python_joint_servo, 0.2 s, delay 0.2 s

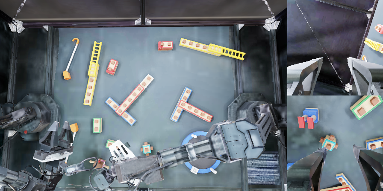R joints 15 38 -41 1 91 -20, -145 47 129, -3 0 -100, 82 57 -3, 44. L joints -60 10 46 52 118 -78, -27 278 205, 96 -26 9, 2 -26 -97, 43. Camera 0 -7 853, 11 1 -99, 0 -100 -1
right.servo_j([0.254, 0.662, -0.715, 0.023, 1.591, -0.341])
right.gripper.move(0.044)
left.servo_j([-1.043, 0.167, 0.800, 0.907, 2.054, -1.354])
left.gripper.move(0.043)

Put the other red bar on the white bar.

right.servo_j([0.095, 0.559, -0.621, 0.083, 1.552, -0.571])
right.gripper.move(0.051)
left.gripper.move(0.044)
